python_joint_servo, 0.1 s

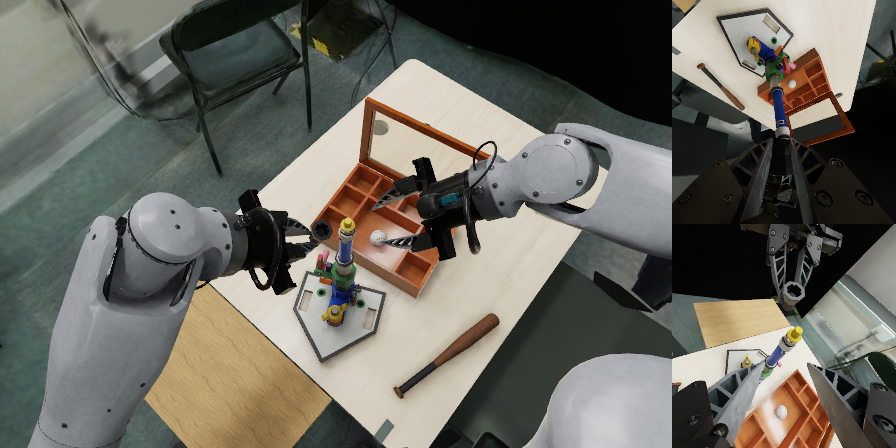R joints -19 12 -2 -120 36 -6 37, 342 -236 297, 43 65 -63, 90 -22 39, 48. L joints 51 -74 -47 -105 -167 -48 76, 366 -134 310, 3 -71 -70, 99 -10 14, 19. Camera 91 -19 902, 41 -23 -88, -48 -88 0
right.servo_j([-0.337, 0.217, -0.038, -2.096, 0.631, -0.110, 0.644])
right.gripper.move(0.048)
left.servo_j([0.889, -1.292, -0.824, -1.826, -2.913, -0.843, 1.322])
left.gripper.move(0.019)

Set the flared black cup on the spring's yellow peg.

right.servo_j([-0.303, 0.151, 0.015, -2.018, 0.624, -0.131, 0.745])
left.servo_j([0.971, -1.378, -0.895, -1.845, -2.940, -0.921, 1.238])
left.gripper.move(0.000)
